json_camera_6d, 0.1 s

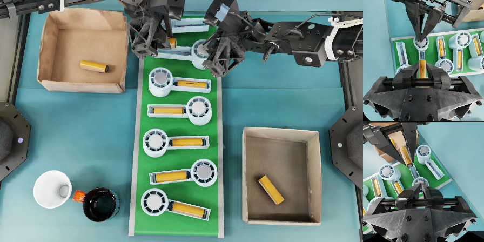R 62 -178 761, -57 -12 81, 51 -83 24, 0. L -32 -189 750, 47 31 82, -12 95 -29, 20. Camera 781, -1 -27 -96
{"right": {"position": [0.062, -0.178, 0.761], "rotation": [-0.639, -0.550, -0.538, 0.512, -0.826, 0.237], "gripper": 0.000}, "left": {"position": [-0.032, -0.189, 0.750], "rotation": [0.872, -0.039, -0.488, -0.119, 0.950, -0.289], "gripper": 0.020}}

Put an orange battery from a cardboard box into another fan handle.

{"right": {"position": [0.066, -0.173, 0.769], "rotation": [-0.654, -0.552, -0.517, 0.512, -0.826, 0.236], "gripper": 0.000}, "left": {"position": [-0.031, -0.193, 0.744], "rotation": [0.865, -0.047, -0.499, -0.109, 0.954, -0.279], "gripper": 0.000}}
